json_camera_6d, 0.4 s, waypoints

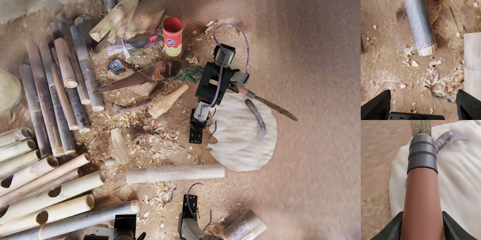R 300 -163 866, 67 57 48, -56 81 -18, 32. L -197 385 598, -26 25 93, 3 -96 27, 61. Camera 940, 0 -26 -96
{"right": {"position": [0.300, -0.163, 0.866], "rotation": [0.495, 0.145, -0.857, -0.557, 0.810, -0.184], "gripper": 0.032}, "left": {"position": [-0.197, 0.385, 0.598], "rotation": [-0.966, -0.093, -0.243, 0.026, -0.964, 0.266], "gripper": 0.061}}

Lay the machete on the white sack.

{"right": {"position": [0.349, -0.025, 0.860], "rotation": [0.284, 0.327, -0.901, -0.896, 0.424, -0.128], "gripper": 0.015}, "left": {"position": [-0.198, 0.385, 0.598], "rotation": [-0.966, -0.092, -0.241, 0.026, -0.964, 0.266], "gripper": 0.062}}
